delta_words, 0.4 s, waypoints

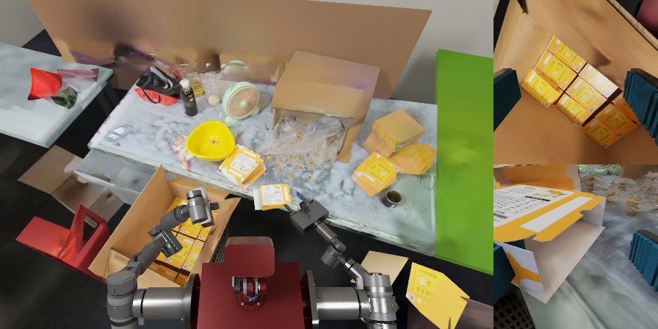R 178 1242 641, -54 23 81, 83 0 56, 74. L -190 1158 539, 2 97 23, 27 22 -94, 74. Camera 1264, -2 83 56, 100 3 0

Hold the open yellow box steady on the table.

R right 0 cw 1 L right 87 up 31 near 23 tipaway 10 cw 32 tipleft 8
